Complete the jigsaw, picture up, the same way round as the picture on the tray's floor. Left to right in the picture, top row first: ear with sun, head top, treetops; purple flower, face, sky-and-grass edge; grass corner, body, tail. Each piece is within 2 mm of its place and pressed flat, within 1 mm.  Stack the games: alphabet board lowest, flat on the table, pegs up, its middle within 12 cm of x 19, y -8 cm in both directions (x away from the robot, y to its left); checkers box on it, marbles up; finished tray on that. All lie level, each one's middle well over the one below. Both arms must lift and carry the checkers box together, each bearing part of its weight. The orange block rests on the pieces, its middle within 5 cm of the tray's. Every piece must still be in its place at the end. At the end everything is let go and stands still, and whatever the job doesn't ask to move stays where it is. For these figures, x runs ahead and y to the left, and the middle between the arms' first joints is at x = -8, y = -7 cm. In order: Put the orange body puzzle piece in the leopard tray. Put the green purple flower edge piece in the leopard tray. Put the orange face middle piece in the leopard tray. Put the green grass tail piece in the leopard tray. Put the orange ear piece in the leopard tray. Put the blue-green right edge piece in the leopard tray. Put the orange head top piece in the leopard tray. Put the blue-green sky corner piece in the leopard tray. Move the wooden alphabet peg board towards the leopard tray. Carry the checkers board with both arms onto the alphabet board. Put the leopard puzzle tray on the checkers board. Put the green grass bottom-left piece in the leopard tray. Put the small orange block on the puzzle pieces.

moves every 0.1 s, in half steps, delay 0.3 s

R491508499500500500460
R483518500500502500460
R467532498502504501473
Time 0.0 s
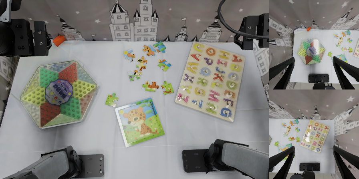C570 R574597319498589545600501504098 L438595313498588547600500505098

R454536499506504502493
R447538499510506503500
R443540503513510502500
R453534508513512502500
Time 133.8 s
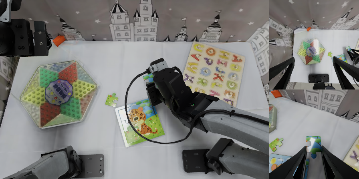C570 R516656313469570564590500544039 L438595313498588547600500505098

R500502438503526510500
R502508450505524511500
R504512461505524511500
R510508480505520511500
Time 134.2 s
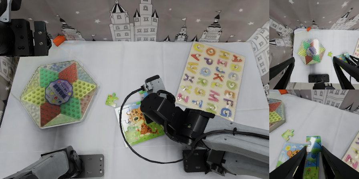C570 R512656299471571564591500542039 L438595313498588547600500505098

R510510497506518512500
R508512506506514512500
R501516506507510510500
R493510507508506513500
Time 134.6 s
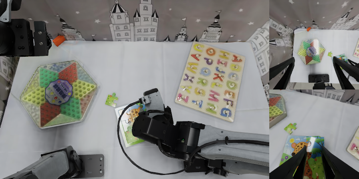C570 R511659292474571566593500536039 L438595313498588547600500505098

R487500508508506516500
R487496508508504516500
R487496508508504516500
R490500507508504513500
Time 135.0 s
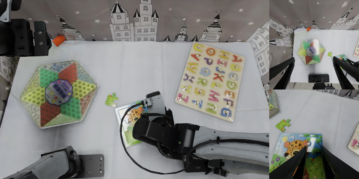C570 R513665291478572566594498533039 L438595313498588547600500505098

R490498507508504513500
R490490507508504513500
R490484507508504513500
R490482507508504513500
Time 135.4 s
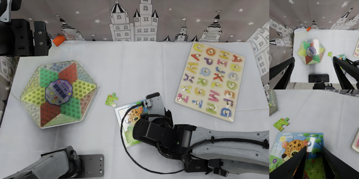C570 R513667292477571566594499533039 L438595313498588547600500505098

R491484506506504512500
R493484507506504512500
R494486505506504509500
R498488503504502508500
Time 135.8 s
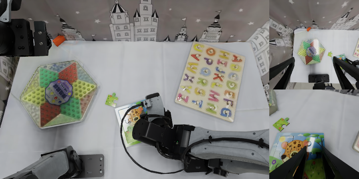C570 R513668292477571567594500533039 L438595313498588547600500505098

R496490502504502505500
R499494502
hold
hold
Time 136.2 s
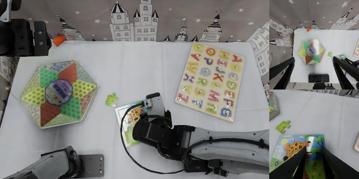C570 R512666292475568569595503531039 L438595313498588547600500505098

hold
R501506498
R504512498498500496500
R505516496497500493500
R508518496497500493500
R506514495497500493500
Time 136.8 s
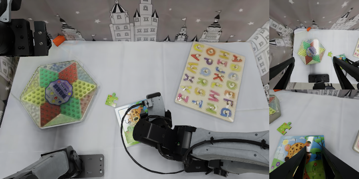C570 R512666293475567570595504531039 L438595313498588547600500505098

R505510496
R506510499
R506510499
R506510499
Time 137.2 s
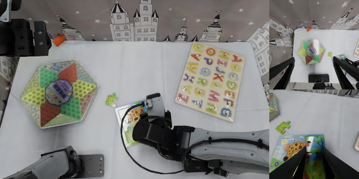C570 R512667292476568569595503531039 L438595313498588547600500505098

R506508499
R503504500
hold
hold
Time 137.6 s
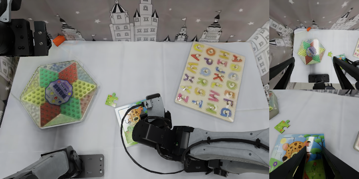C570 R512668292476568569595502531039 L438595313498588547600500505098

hold
hold
hold
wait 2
R500500503
